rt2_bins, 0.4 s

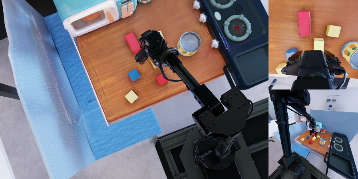R 326 74 67, -2 -1 -100, 13 -99 1, 51. Camera 149 188 956, 11 -4 -99, -34 -94 0

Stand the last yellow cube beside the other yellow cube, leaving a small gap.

0 95 159 128 128 127 148 2
